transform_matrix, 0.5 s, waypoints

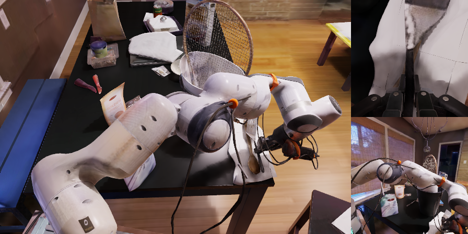R 483 -476 48, 5 49 -87, 37 -82 -44, 13. Camera -227 -269 903, 69 13 -71, 19 -98 0
matrix: 0.929 0.366 0.054 0.483 0.294 -0.820 0.492 -0.476 0.224 -0.441 -0.869 0.048; gripper: 0.013

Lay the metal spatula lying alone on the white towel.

matrix: 0.942 0.333 0.052 0.486 0.267 -0.832 0.486 -0.481 0.205 -0.444 -0.872 0.041; gripper: 0.026
